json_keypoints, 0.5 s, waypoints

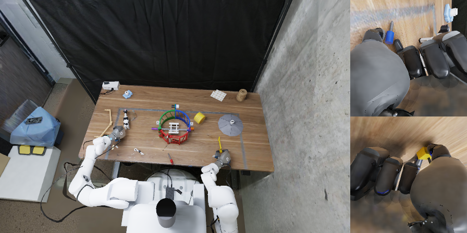R 404 -343 9, 47 6 -88, -13 99 0, 16, tips -69 -150 228, -67 -174 229, -31 -138 134, -12 -143 127, 7 -146 125. L 518 472 10, 54 54 -64, 71 -71 0, 24, tips -51 154 219, -51 187 220, -18 147 127, 0 153 117, 17 159 112. Camera -125 -11 1378, 51 2 -86, 5 -100 1
{"right": {"points": [347.8, -349.7, 114.7, 406.3, -360.6, 9.0, 401.8, -324.8, 8.9], "thumb": [-68.9, -150.0, 227.9], "index": [-67.2, -174.3, 228.6], "middle": [-30.6, -137.6, 134.4], "ring": [-12.2, -142.6, 127.0], "little": [6.6, -146.0, 125.4]}, "left": {"points": [453.1, 407.1, 86.7, 533.8, 456.8, 10.0, 502.9, 487.6, 9.9], "thumb": [-51.0, 153.9, 218.8], "index": [-51.3, 187.4, 220.0], "middle": [-17.8, 147.0, 126.6], "ring": [-0.4, 153.0, 117.1], "little": [17.2, 158.9, 112.1]}}

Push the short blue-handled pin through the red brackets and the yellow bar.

{"right": {"points": [351.8, -347.5, 144.7, 409.3, -350.6, 38.9, 406.7, -330.7, 38.8], "little": [6.6, -146.2, 125.3]}, "left": {"points": [451.1, 396.8, 109.3, 523.5, 454.8, 32.6, 509.4, 468.9, 32.5], "thumb": [-47.4, 160.6, 216.1], "index": [-48.8, 180.2, 218.0], "ring": [-0.4, 152.9, 117.3]}}
